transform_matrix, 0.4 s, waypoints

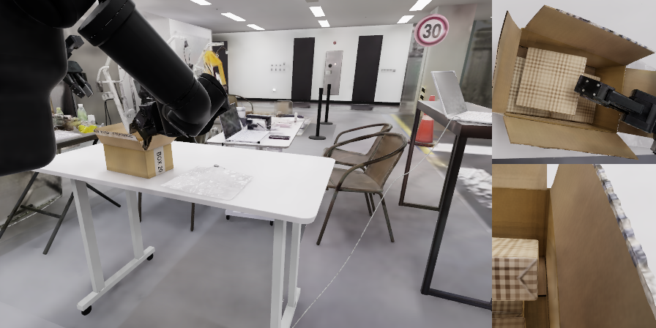R 458 165 118, 27 74 -62, -1 -64 -77, 68. L 424 374 284, 14 -57 -81, -98 -19 -3, 29. Camera -293 -635 355, 86 41 -31, 43 -90 0
right matrix: 0.963 -0.010 0.268 0.458 -0.213 -0.637 0.741 0.165 0.163 -0.771 -0.615 0.118; gripper: 0.068
left matrix: 0.135 -0.981 0.137 0.424 -0.801 -0.190 -0.567 0.374 0.583 -0.034 -0.812 0.284; gripper: 0.029

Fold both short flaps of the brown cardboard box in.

right matrix: 0.960 -0.010 0.281 0.456 -0.209 -0.693 0.690 0.082 0.188 -0.721 -0.667 0.181; gripper: 0.049
left matrix: 0.438 -0.886 0.152 0.439 -0.686 -0.438 -0.581 0.367 0.582 0.150 -0.800 0.245; gripper: 0.012
